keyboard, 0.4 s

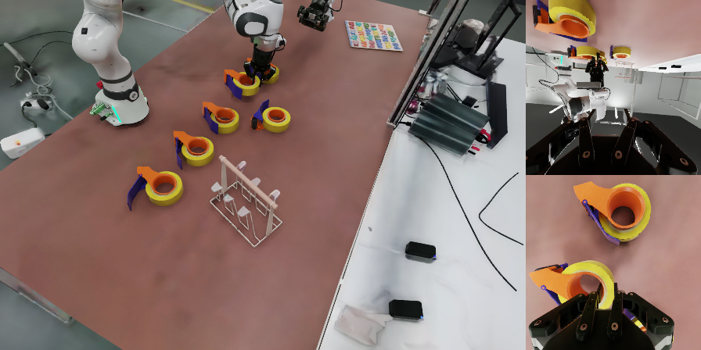R 24 795 1087, -11 99 3, 99 11 -9, 27. L 233 619 1292, -41 1 -91, 91 9 -41, 61. Camera 873, 5 80 60, 100 -6 0

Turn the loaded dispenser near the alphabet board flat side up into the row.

R> s1 x27 L> a1 x1
